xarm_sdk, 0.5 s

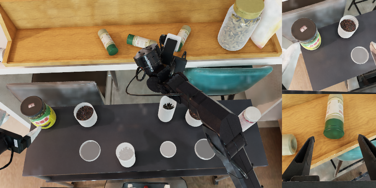R 499 -85 120, 88 -34 -35, -36 -93 0, 69. L 226 366 138, 78 -23 -57, -29 -96 0, 99. Camera 6 15 776, 45 1 -89, 2 -100 -1
right.set_servo_cartesian([499.4, -84.7, 119.9, 179.7, -69.6, -20.7])
right.set_gripper_position(577)
left.set_servo_cartesian([226.4, 366.1, 138.2, -179.7, -54.9, -17.0])
left.set_gripper_position(834)

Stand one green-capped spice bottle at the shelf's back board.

right.set_servo_cartesian([543.2, -103.3, 101.8, 179.6, -69.6, -21.0])
right.set_gripper_position(569)
left.set_servo_cartesian([226.4, 365.9, 138.0, -179.8, -54.9, -17.0])
left.set_gripper_position(842)
